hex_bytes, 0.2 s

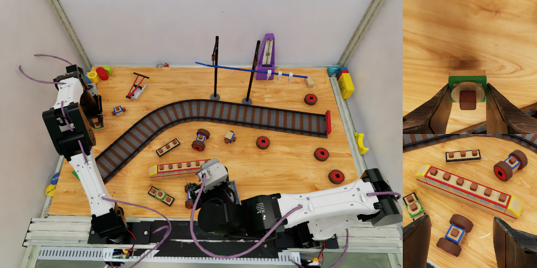R -17 712 277, -47 26 84, 87 0 49, 56. L -440 920 606, -3 99 14, 97 -1 23, 30. Camera 953, -2 86 51, 100 2 0

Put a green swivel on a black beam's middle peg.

8008008008008008005BA7838F67887D780F901C88
